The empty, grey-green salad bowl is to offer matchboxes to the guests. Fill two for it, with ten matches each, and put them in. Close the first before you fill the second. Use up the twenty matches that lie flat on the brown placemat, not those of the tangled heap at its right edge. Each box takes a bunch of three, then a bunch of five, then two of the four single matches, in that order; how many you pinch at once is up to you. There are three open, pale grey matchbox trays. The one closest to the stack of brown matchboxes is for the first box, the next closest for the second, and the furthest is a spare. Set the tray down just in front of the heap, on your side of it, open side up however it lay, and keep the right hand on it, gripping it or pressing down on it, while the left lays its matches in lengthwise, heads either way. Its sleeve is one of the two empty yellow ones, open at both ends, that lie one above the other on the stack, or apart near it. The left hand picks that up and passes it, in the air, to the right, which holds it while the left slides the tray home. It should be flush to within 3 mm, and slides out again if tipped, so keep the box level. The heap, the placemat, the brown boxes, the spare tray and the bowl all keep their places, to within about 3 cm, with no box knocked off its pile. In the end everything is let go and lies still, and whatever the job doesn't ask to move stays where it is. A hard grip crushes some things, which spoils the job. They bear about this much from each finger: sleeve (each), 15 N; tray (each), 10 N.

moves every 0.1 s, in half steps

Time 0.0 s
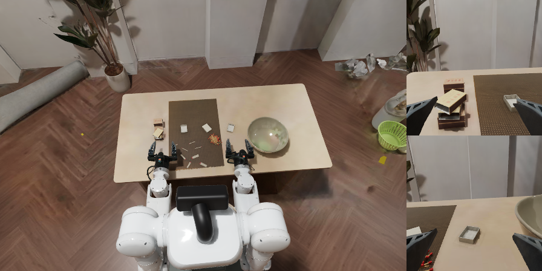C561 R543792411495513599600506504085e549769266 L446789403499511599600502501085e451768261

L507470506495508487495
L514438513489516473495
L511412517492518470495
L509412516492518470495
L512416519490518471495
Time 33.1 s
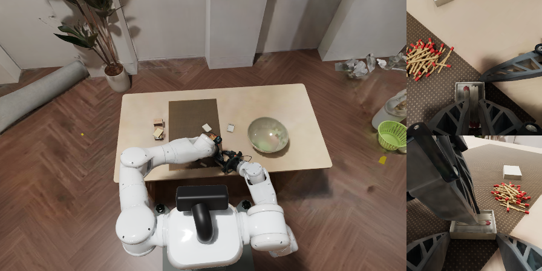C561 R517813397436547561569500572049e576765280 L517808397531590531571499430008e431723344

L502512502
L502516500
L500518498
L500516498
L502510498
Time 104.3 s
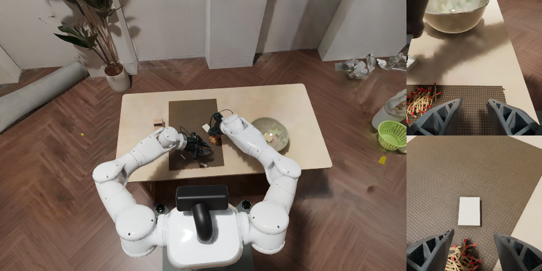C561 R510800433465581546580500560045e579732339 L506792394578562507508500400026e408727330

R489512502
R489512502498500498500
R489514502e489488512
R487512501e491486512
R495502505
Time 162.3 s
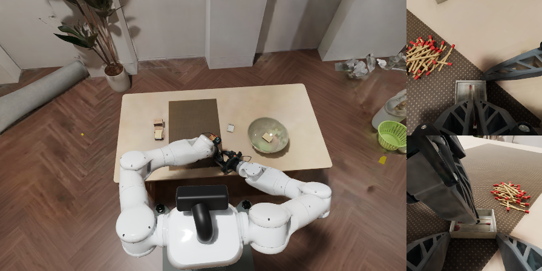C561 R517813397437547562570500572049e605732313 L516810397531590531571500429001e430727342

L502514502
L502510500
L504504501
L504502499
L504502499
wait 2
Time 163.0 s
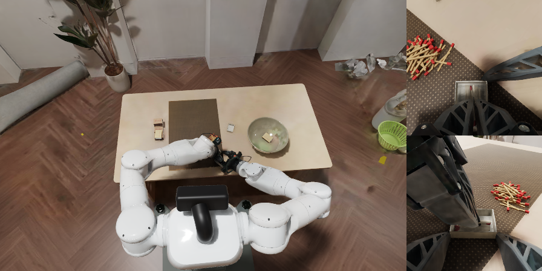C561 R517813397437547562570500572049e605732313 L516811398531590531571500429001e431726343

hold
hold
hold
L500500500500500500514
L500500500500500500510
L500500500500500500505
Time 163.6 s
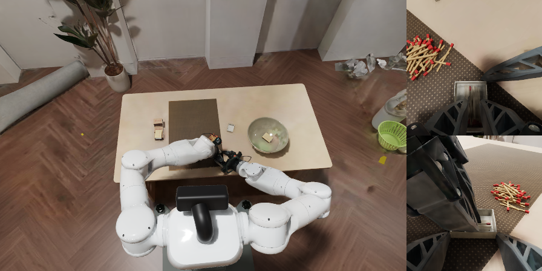C561 R517813397437547562570500572049e605732313 L517811398531590531571500429011e431726343

hold
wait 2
L489476502500498500500
L479450504502494498500
L452456514507488497538
L433478517509482496538
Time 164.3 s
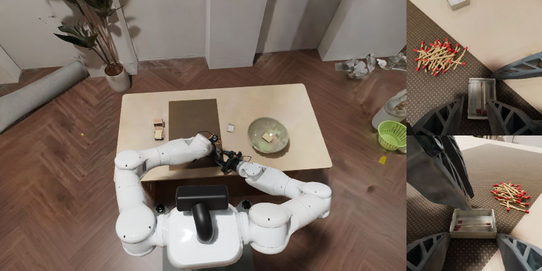C561 R517813397437547562570500572049e605732313 L513805399531589534573501432024e426724342

L421492516509480498524
L452496506504488499506
L453494509505488497500
L441492510507484495500
L419494516509480498500
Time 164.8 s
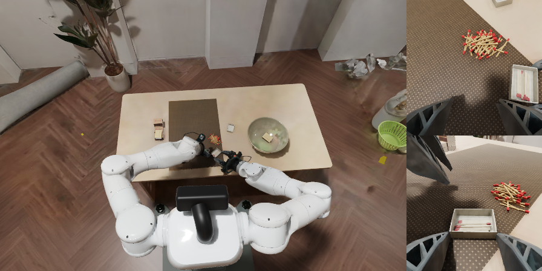C561 R517813397437547562570500572049e605732313 L497804402528585544582503443047e414724336

L451496508504488499500
L451496508505488497500
L440492512509482496500
L419494514509478498500
L452496506504488499500
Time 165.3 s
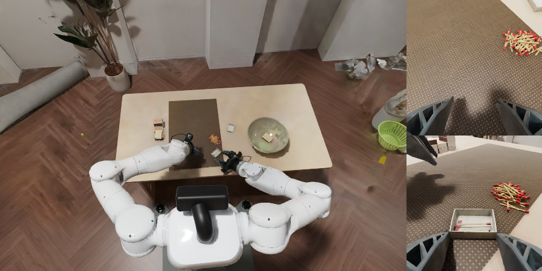C561 R517813397437547562570500572049e605732313 L481802405523581554590503457047e405723329

L451494510506488499500e473508472
L440490512509484496500e469510465
L420496512507480495500
L450498506504486499500
L453494509506488499500
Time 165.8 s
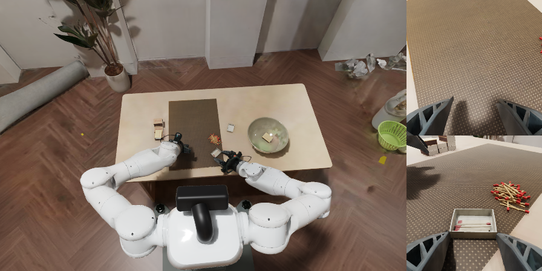C561 R517813397437547562570500572049e605732313 L468801408517578560595504468047e399724323

L443492510509484496500
L419494514509480496500
L450496506504488499500
L451494508504488499500
L440490512507484495500
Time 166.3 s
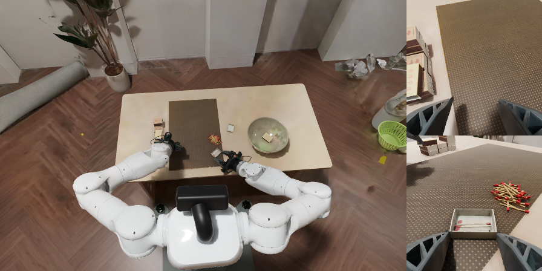C561 R517813397437547562570500572049e605732313 L454799411511573568598502481047e394723317

L426494513507480497500
L447496507504486499500e486506477
L458496505504490499500e490508480
L458498505504490499500
L460498506504490499500
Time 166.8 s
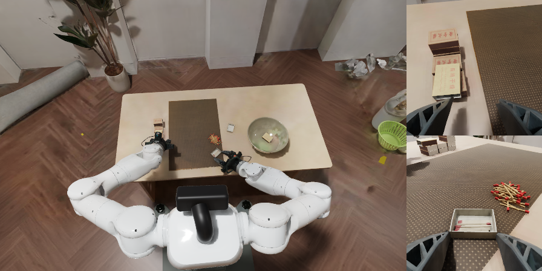C561 R517813397437547562570500572049e605732313 L442798413505569572600501492047e390723312

L468496506504492499500
L473496504502492498500
L476498505502494498500
L479498504
L479498502502496500500
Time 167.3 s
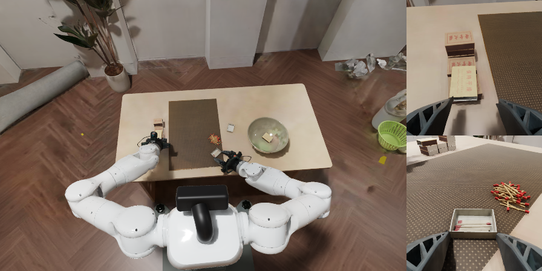C561 R517813397437547562570500572049e605732313 L437798414503568574600500496047e389722310

L479496504502494500500
L481496504502494500500
L485498503
L492500500
L494498501
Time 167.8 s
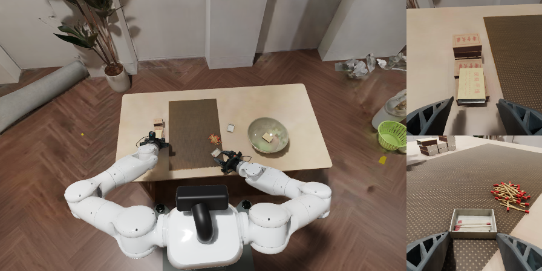C561 R517813397437547562570500572049e605732313 L435798414501567574600500499047e389722310

L494498501
L494498501
L494498501
L496498499
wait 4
L500520520
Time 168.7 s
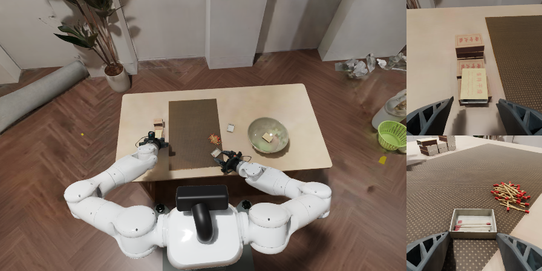C561 R517813397437547562570500572049e605732313 L434798414500567574600500499047e389722310

L498536538
L502540539500498500500
L504524521
L505516513
L503514515
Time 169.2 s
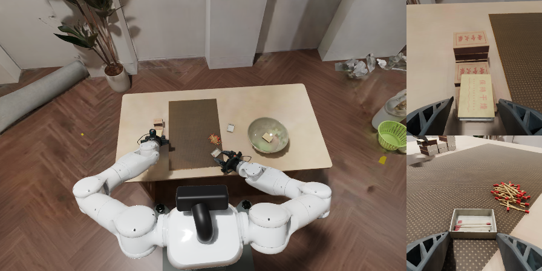C561 R517813397437547562570500572049e605732313 L433804422499567574600500501047e394726315

L502512511
L503508507
L504506503500502500495
L504504501500502500495
L504502501500500500495
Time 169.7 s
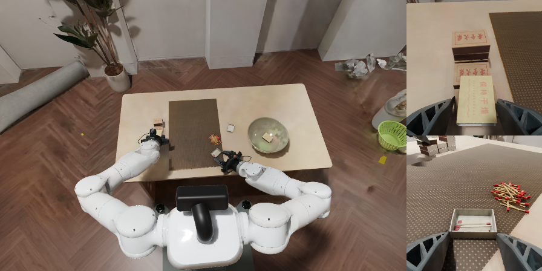C561 R517813397437547562570500572049e605732313 L433805423500567574600500501043e395727316

L504502501500500500495
L502502500500500500495
L500502500500500500495
L500502500500500500495
L502500500500500500495
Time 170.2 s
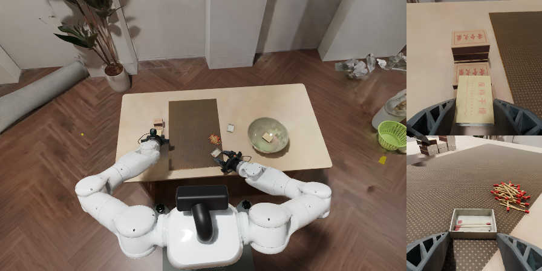C561 R517813397437547562570500572049e605732313 L433806423499567574600500501037e395727316

L502500498
hold
hold
L500476500500500500508
L500452500
L497458504
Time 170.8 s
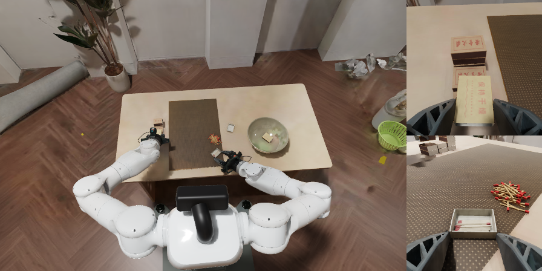C561 R517813397437547562570500572049e605732313 L434801423500567574600500500037e394725316

L497480505
hold
hold
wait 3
R500500500500500500514 L528498494500512500500
R500500500500500500509 L558498486500524500500
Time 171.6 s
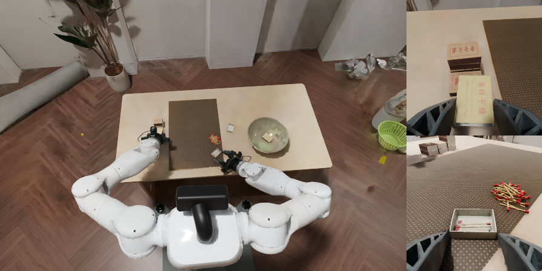C561 R517813397437547562570500572056e605731312 L437800422504567574600500495037e393724315

R500500500500500500505 L561500484500524500500
R517478489501494496500 L561500484500524500500
R533456480499490494500 L569500482500528500500
R538452485499492494500 L564500485500526500500
R531464498498486489495 L564500485500526500500
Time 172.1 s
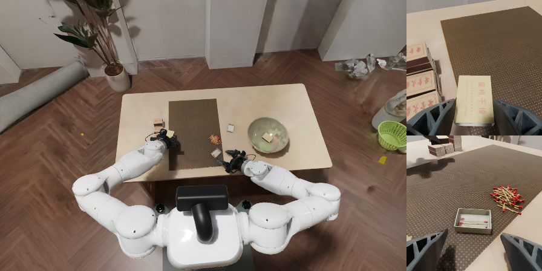C561 R521807394435550558566499575059e609726310 L451800419518567572597500475037e393724316

R528476504495478485495 L571498482500528500500
R526476514499482487495 L565500483500524498500e507512504
R527478518499484487495 L564500485500524498500e509514504
R526482512497478485495 L570502480498528500500
R523480515499482487500 L563500484500524500500
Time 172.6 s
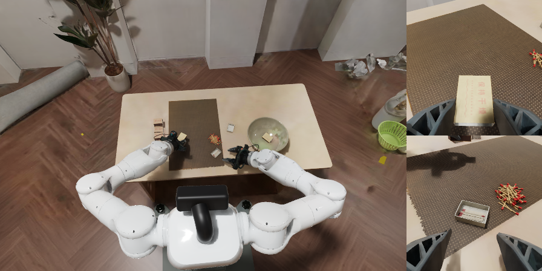C561 R527804393432560541549496587051e611720311 L467799414535567566589500454037e395726318

R525478516499484487500 L560498486500524500500
R525480509497478485500 L569500482500528500500
R524480513499482487500 L562498486500524500500
R521480515499482487500 L560500486500524500500
R522482511497478485500 L567500483500528500500
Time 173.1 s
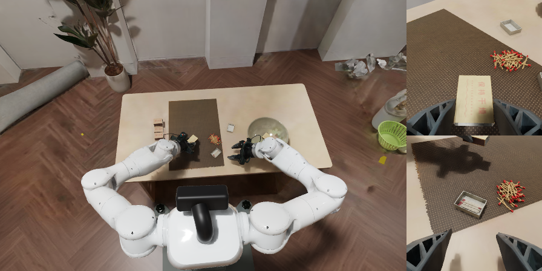C561 R532800394433569527533495594050e611717314 L482799411548567557577500436037e399726322

R519482514499482487500 L561500484500524500500
R518482512499482487500 L560500486500524500500e523512517
R521482506495478485500 L567502483500528500500e528514520
R518482512497482487500 L563500484500522498500
R518480514499482487500 L561500484500524500500
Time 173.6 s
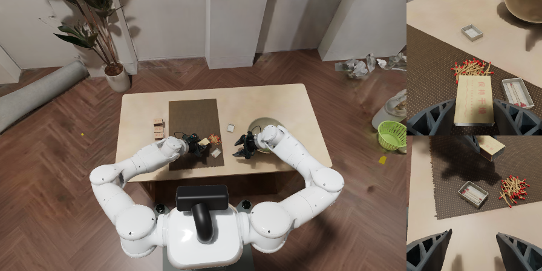C561 R538796395440579511513496599050e608714321 L499799406560567543559500419037e406727328

R523482509497478487500 L567500483500528500500
R518482512498480489500 L560498488500524500500
R518484512497480487500 L562498486500524500500
R521484508495478485500 L569498484502528500500
R516482512499482487500e481498525 L563498484502524500500
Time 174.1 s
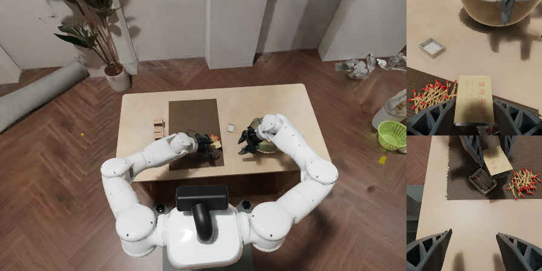C561 R544793396449586497494500600050e603712327 L515799402569567528539500408037e415727335

R506488509501490494500e489502512 L560500486500524500500
R497496504 L560500486500526500500
L558498486502522500500e545508518
L532500492502512500500e525510507
L528500492498510500500
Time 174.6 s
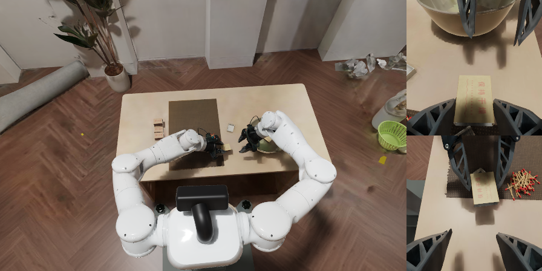C561 R544791397450587496491499600050e602712329 L526798399572567518523500403037e423727339

L528502492500512500500
L533498490500514498500
L524500493500510500500
L519500496502508500500
L520500494500508500500
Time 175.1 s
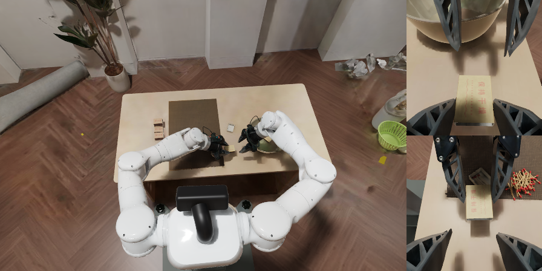C561 R544792397450587496491499600050e602712329 L532798398574567511515500401037e428727342

L517502495500506500500
L517500495500506500500
L518500493500508500500
L511500496
L505500497
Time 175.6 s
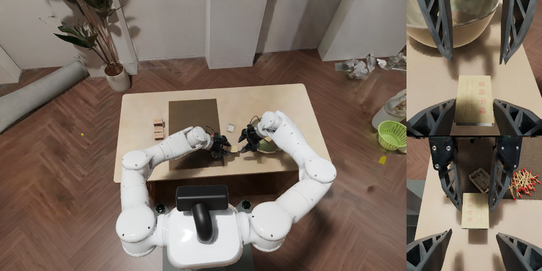C561 R544792397450587496491499600050e602712329 L536798397574567507510500401037e432727343

hold
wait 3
R492512500
R484520501500500502500
R480522500
R484518501
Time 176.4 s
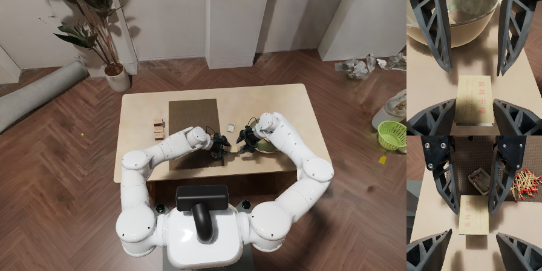C561 R542795397450586496490499600050e601713330 L536799397574567507510500400037e432727343

R485514501
R490510500500502502500
R492510500
R492510500
R492510500
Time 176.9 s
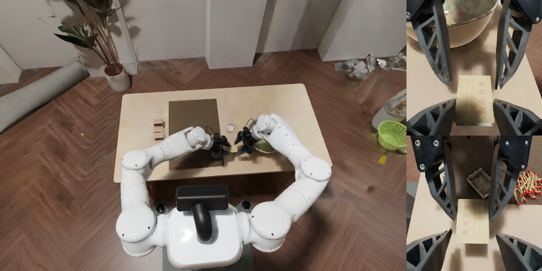C561 R540798397449586496491499600050e600715330 L536799396574567507510500400037e432727343

R494508501
R496506499
R496504501500500500495
R498502500500500500495
R498500502500500500495
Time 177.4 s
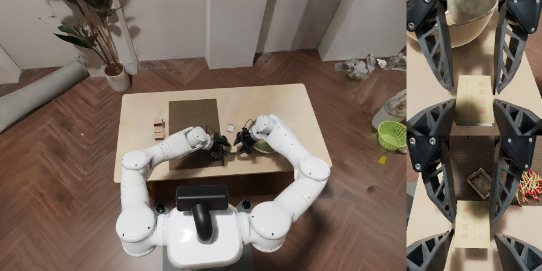C561 R539799397449586496491500600045e599715331 L536799396574567507510500400037e432727343

R500500500500500500495
R500498500500500500495
R500498500500500500495
R500500500500500500495
R500500500500500500495
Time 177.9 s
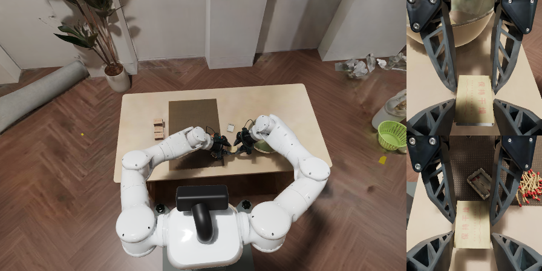C561 R539799397449586496491500600037e599715331 L536799396574567507510500400037e432727343

R500500500500500500495
R500498502500500500495
hold
hold
R500500500500500500508
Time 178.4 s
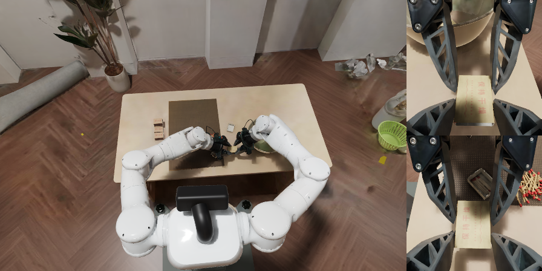C561 R539799397449586495491500600036e599715331 L536798396574567507510500400037e432727343

hold
hold
hold
L500500500500500500514
L500500500500500500511
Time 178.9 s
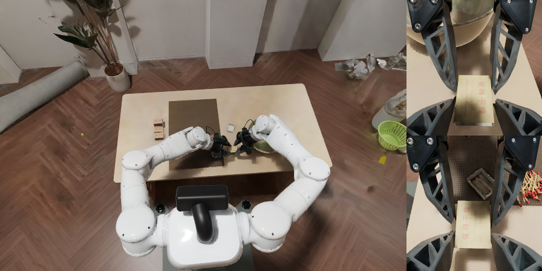C561 R539799397449586495491500600036e599715331 L536798396574567507510500400044e431727343

L500500500500500500506
hold
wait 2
L472494496500488500500
L444486492500478500500
L450490494500484500500
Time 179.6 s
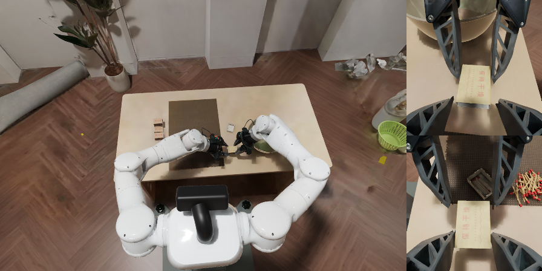C561 R539799397449586495491500600036e599715331 L530797395573567513518500402047e424727340

L461504492500478500500
L457516491500464500500
L446528483498460500500
L449528481498460500500
L453524482498462500500
